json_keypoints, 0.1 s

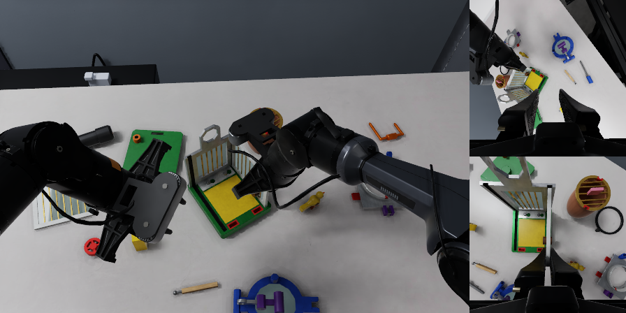R 384 -65 101, 32 18 -93, 50 -87 0, 6. L 271 92 203, 13 -49 -86, -79 47 -39, 38. Camera -8 16 719, 59 -4 -81, -6 -100 0
{"right": {"points": [346.1, -86.4, 213.0, 377.9, -53.4, 101.3, 390.6, -75.7, 101.3]}, "left": {"points": [255.3, 151.2, 306.6, 247.8, 105.5, 192.2, 293.4, 78.5, 214.5]}}

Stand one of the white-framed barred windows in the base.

{"right": {"points": [346.9, -83.2, 216.7, 381.1, -53.1, 105.2, 391.0, -70.4, 105.4]}, "left": {"points": [255.3, 151.2, 306.4, 247.6, 105.5, 192.0, 293.6, 78.3, 214.5]}}
